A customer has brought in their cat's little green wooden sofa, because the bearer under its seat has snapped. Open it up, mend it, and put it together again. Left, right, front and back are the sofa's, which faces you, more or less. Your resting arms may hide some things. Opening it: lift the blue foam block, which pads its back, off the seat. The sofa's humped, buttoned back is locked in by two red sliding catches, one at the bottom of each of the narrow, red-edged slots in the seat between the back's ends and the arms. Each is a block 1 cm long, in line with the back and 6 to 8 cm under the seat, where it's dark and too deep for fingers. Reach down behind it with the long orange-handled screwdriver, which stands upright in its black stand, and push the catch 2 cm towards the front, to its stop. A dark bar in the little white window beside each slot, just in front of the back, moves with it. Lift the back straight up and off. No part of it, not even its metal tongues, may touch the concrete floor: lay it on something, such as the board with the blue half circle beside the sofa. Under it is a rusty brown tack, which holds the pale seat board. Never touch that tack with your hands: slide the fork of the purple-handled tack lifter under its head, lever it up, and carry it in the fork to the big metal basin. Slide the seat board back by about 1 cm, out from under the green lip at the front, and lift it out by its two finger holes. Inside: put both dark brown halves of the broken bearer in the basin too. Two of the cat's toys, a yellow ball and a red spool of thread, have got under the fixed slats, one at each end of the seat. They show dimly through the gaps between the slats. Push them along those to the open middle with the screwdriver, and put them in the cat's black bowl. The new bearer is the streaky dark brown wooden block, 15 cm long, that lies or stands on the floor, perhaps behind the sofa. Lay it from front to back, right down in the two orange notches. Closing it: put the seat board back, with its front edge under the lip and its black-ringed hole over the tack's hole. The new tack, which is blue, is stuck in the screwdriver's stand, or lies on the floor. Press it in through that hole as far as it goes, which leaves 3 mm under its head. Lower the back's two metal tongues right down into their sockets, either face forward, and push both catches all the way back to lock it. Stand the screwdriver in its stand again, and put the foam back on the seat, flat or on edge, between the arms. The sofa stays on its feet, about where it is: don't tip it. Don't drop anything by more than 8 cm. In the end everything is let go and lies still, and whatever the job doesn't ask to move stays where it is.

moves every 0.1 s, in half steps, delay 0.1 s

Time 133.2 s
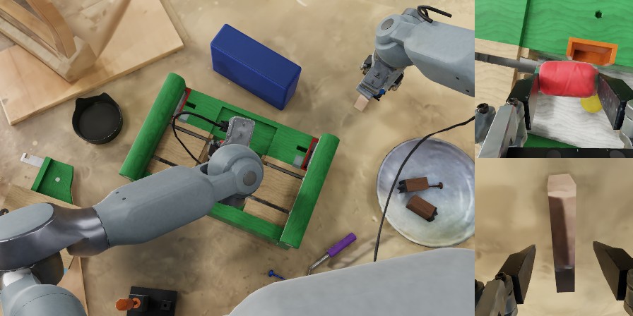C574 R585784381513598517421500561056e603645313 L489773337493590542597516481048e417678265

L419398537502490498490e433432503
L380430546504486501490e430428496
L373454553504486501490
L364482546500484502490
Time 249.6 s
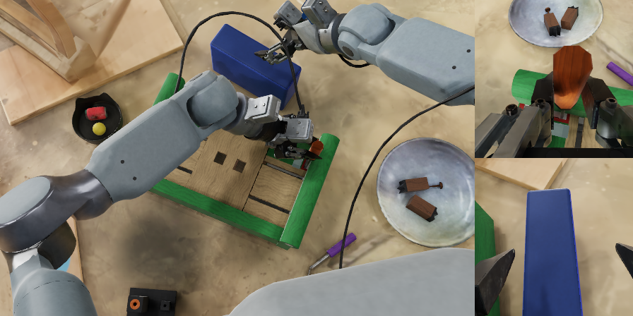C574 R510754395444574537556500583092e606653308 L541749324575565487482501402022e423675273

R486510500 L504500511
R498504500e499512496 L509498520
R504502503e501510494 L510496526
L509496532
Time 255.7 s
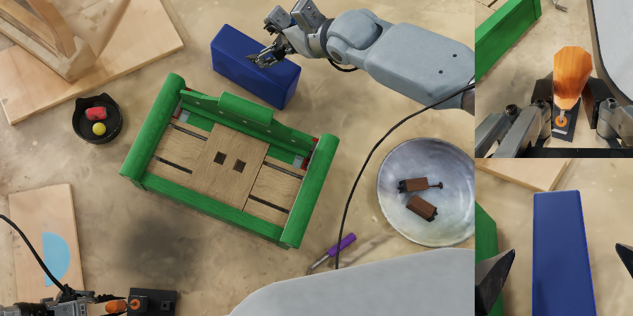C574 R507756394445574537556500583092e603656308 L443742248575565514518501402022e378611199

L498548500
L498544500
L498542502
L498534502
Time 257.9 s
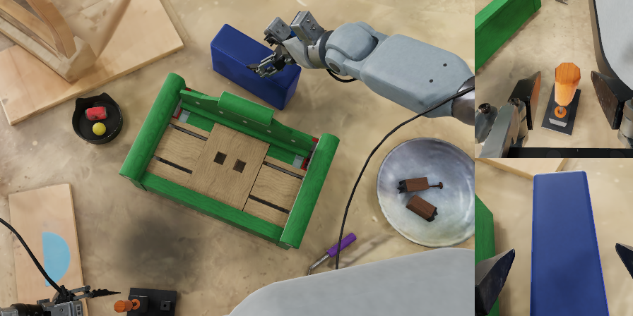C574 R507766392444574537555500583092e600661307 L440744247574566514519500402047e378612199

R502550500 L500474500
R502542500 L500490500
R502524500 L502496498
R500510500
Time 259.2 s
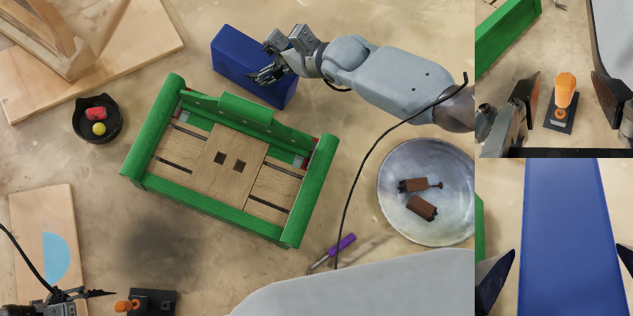C574 R507775392444574537556500583092e595666307 L440739247574565514519500402047e379607198

R500500500500500498468 L484470497
R498498500500500500478 L472452497
R498498500500500500491 L468438497
R498498500500500500491 L470448499
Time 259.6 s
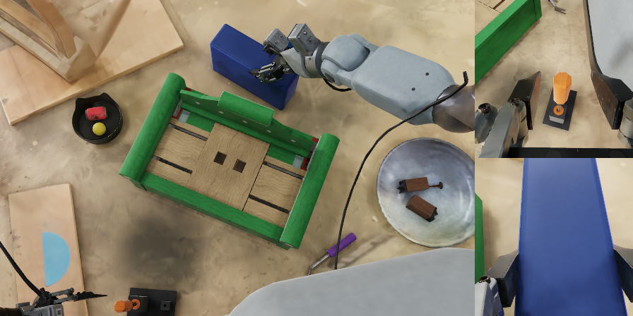C574 R508776392445575537556500583070e595665307 L436731246575565514519500402047e381601196

R498498500500500500492 L480464501
R498476500 L494482501
R500454500 L498494502
R495414503
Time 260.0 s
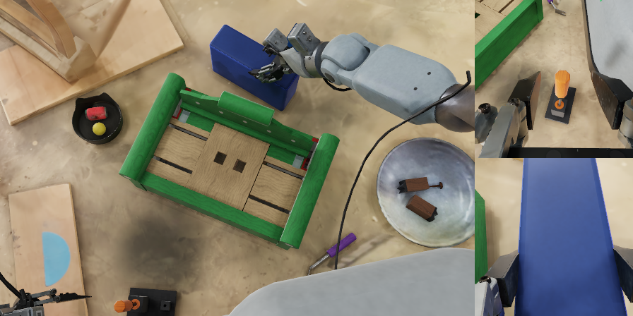C574 R508773391445575537555500583069e597664307 L432725246574565514519500402047e383595194

R491388503 Le503508484
R466368494501494506490 Le503508482
R452364482501490506490
R443362476499490508490e531462499
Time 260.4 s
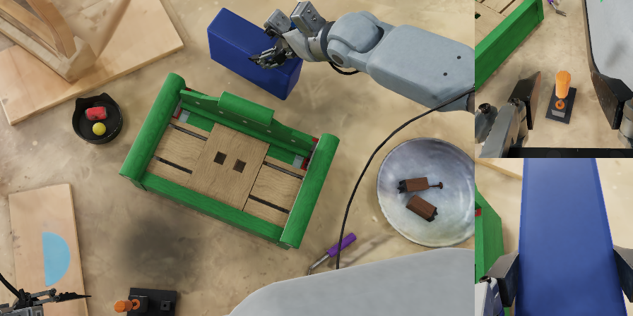C574 R506752390444575535554500584069e606655308 L432725246574565514519501402047e383596193

R443362478499490508490e522464502
R442364470501492506490
R444366460501494506490
R442380435501496506490
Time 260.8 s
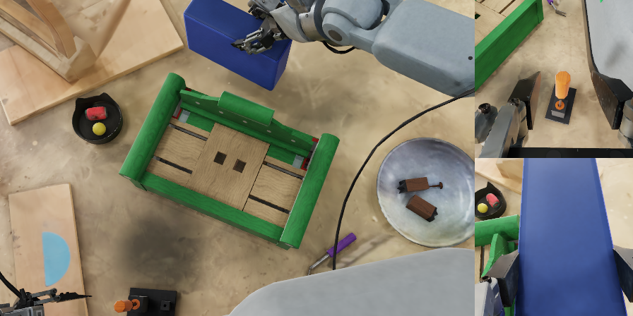C574 R496726384440574531549503587069e611647308 L432725246574565514519500402047e383596192

R445392419501500506490 Le503508484
R445416393501506504490e519480493 Le503510482
R448430379503510505490e515486494
R457460363504506501490
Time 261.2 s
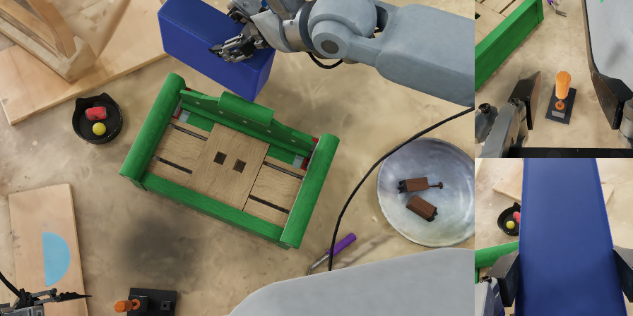C574 R487709371439572534553505585069e614643307 L432725246574565514519500402047e383597191

R464480358504506501490
R488526368502496500490
R507562379500486498490e523502484
R542604422499482494490e534488479
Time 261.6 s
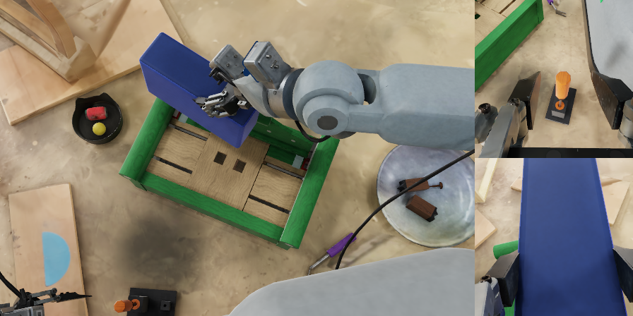C574 R481708342440571537554502584069e617647304 L432725246574565514519500402047e383597190

R551618450499476492490 Le502508486
R555622477499482492490 Le503508484
R545618483499486494490
R528600493499494496490
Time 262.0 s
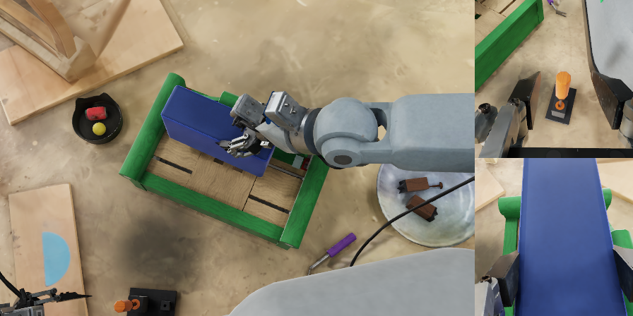C574 R489730331438573528540500591069e622646300 L432725246574565514519500402047e384598189

R516590501
R502566502
R504554501
R501526504
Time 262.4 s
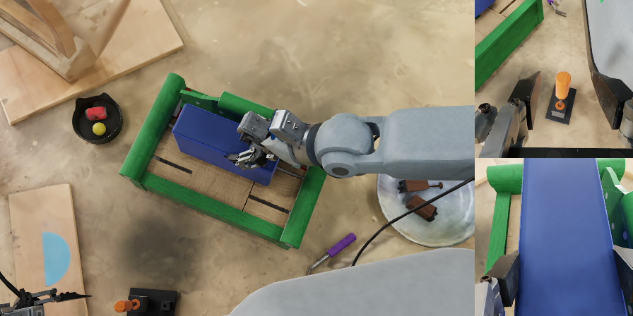C574 R492746330438574527539500592069e620651299 L432725246574565514519500402047e384598188

R501508504 Le502506488
Le502506488
hold
hold
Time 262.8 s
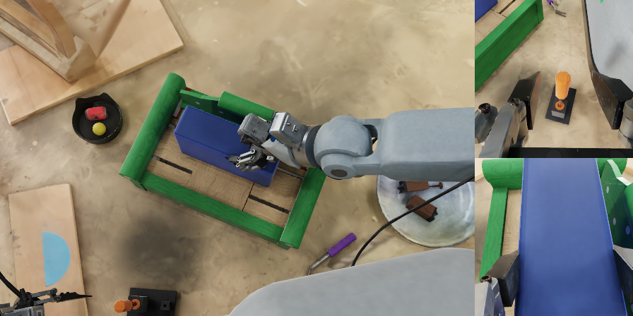C574 R492748330439574527539500592069e619652299 L432725246574565514519500402047e384599187

hold
hold
hold
hold
hold
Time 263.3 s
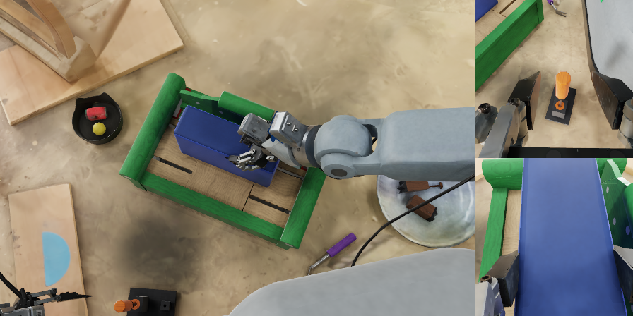C574 R492748330439574527539500592069e619652299 L432725246574565514519500402047e384599187

hold
hold
R500500500500500500525
R500500500500500500525
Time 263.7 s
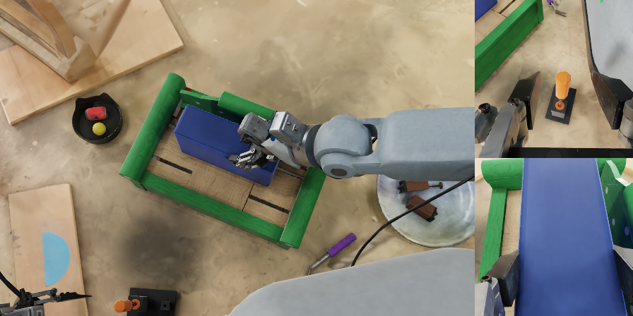C574 R492748331438574527539500592071e619652299 L432725246574565514519500402047e384599187

R500500498500500500518
R501504496500500500505
R501504496
R501504496
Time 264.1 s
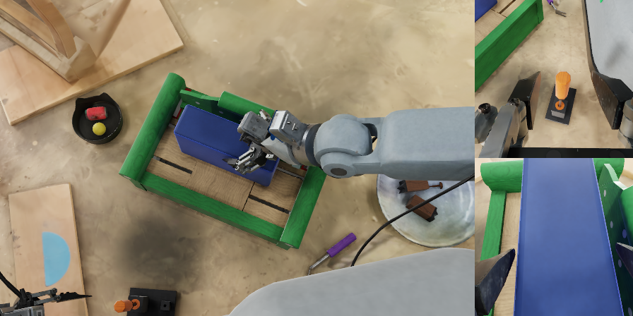C574 R492748331438574527540499592092e619652299 L432725246574565514519500402047e384599187

R501502496
R500478498
R500456498
R508418499
R519396495
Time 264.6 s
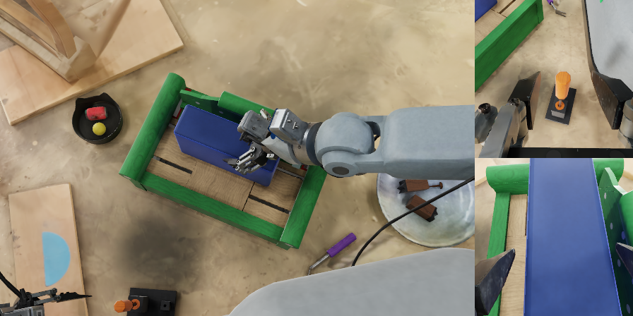C574 R493743330439574527540500592092e622649298 L432725246574565514519500402047e384599187

R554402481
R587418466
R601436458
R593440457
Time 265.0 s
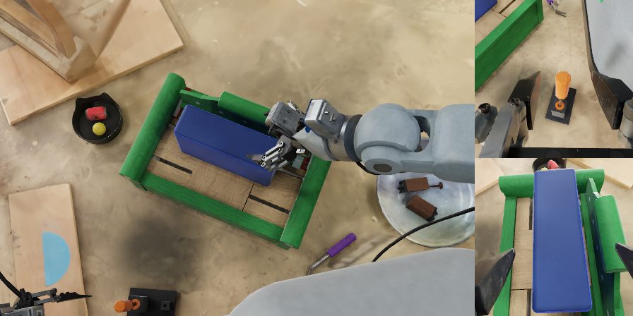C574 R506725326439574527540499592092e635637288 L432725246574565514519500402047e384599187

R567456467
R544470479
R518484489
R507494497
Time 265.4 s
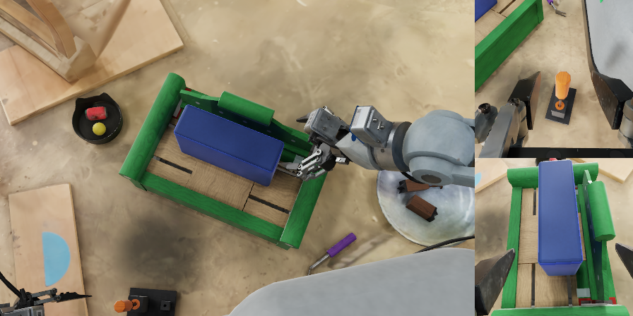C574 R519718321438574527540500592092e645628274 L432725246574565514519500402047e384599187

hold
hold
hold
hold
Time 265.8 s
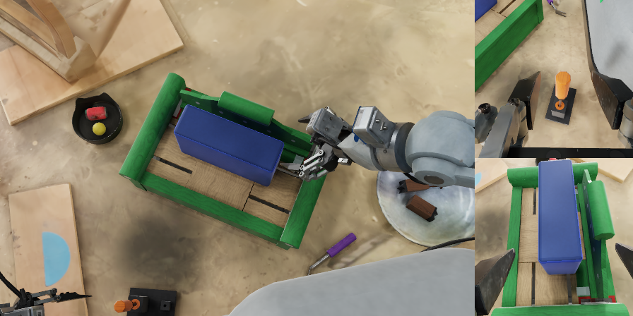C574 R519717321438574527540500592092e646628273 L432725246574565514519500402047e384599187

hold
hold
hold
hold
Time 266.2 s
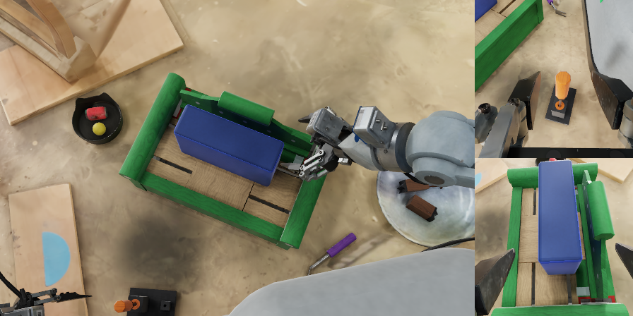C574 R519717321438574527540499592092e646628273 L432725246574565514519500402047e384599187

hold
hold
hold
hold
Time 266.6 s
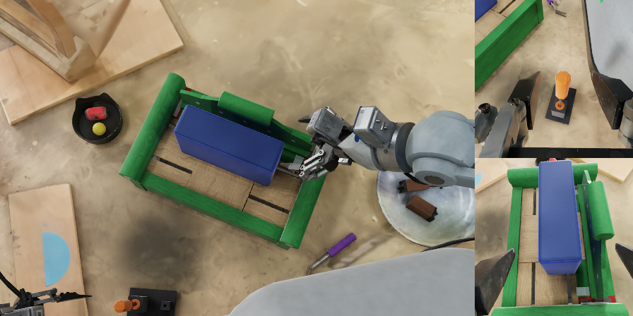C574 R519717321438574527540499592092e646628273 L432725246574565514519500402047e384599187

hold
hold
hold
hold
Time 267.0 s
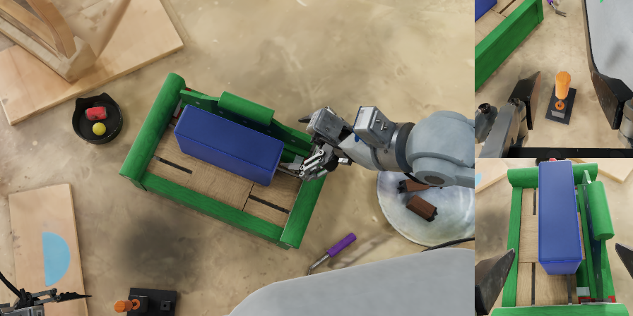C574 R519717321438574527540499592092e646628273 L432725246574565514519500402047e384599187

done
